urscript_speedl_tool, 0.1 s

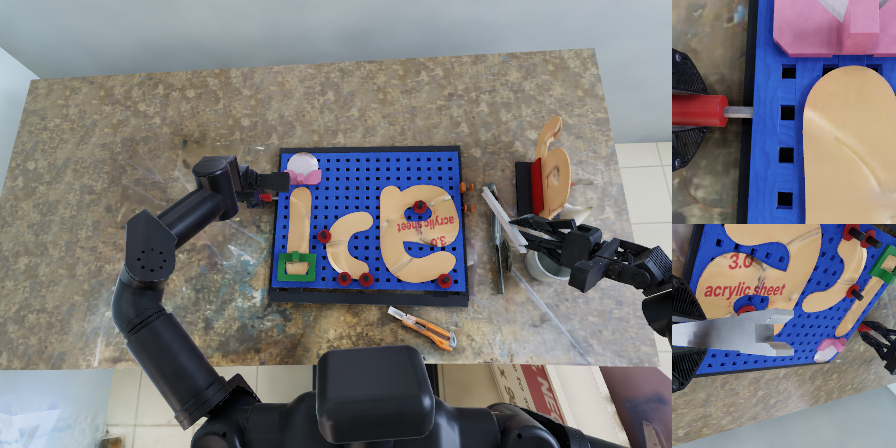R 321 901 249, -69 53 49, 3 -66 75, 20. L -330 1111 418, 1 99 14, -3 14 -99, 23. Camera 1127, -9 95 28, 100 9 0

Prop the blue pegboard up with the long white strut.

speedl(in_tool([0.000, 0.000, 0.000, 0.00, 0.00, 0.00]), a=5) # right
rq_move(255) # right
speedl(in_tool([0.010, -0.004, -0.076, 0.03, -0.02, -0.01]), a=5) # left
rq_move(255) # left
